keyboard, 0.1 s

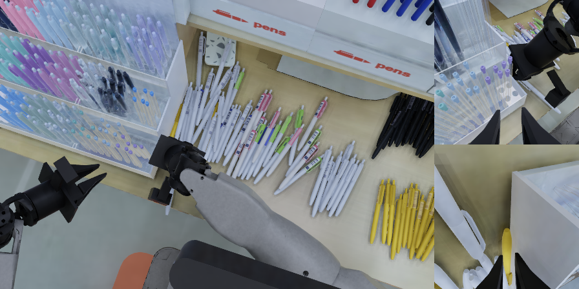R -105 1163 267, -26 87 42, -87 -40 28, 12. L -228 1011 185, 69 50 52, 60 0 -80, 20. Camera 1193, 0 97 23, 100 0 0

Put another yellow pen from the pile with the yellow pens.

R> a2 f2 s7 k2 q1
